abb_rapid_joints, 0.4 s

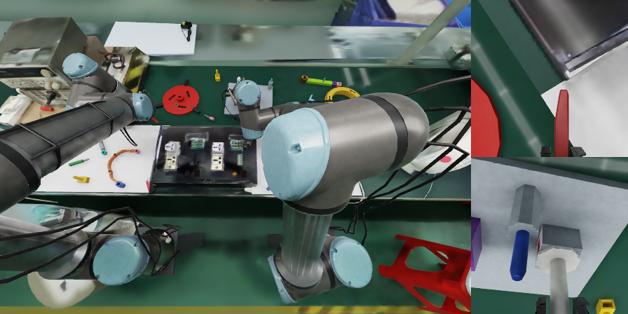R joints 105 -58 108 -184 -96 6, 678 -11 97, 69 9 -72, -13 99 0, 24. L joints 89 -78 116 -138 -98 -57, 542 393 96, 17 -14 -98, -81 55 -22, 19. Camera 76 1 753, 38 0 -93, 1 -100 0
T_ROB_R: MoveAbsJ [105.5,-57.7,108.2,-184.0,-95.8,5.7], vmax, fine, tool0;
T_ROB_R: g_MoveTo 23.9;
T_ROB_L: MoveAbsJ [89.1,-77.8,115.9,-137.8,-98.1,-57.0], vmax, fine, tool0;
T_ROB_L: g_MoveTo 18.5;

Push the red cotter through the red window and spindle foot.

T_ROB_R: g_MoveTo 23.5;
T_ROB_L: MoveAbsJ [84.5,-77.0,119.9,-160.7,-114.8,-25.3], vmax, fine, tool0;
T_ROB_L: g_MoveTo 0.0;
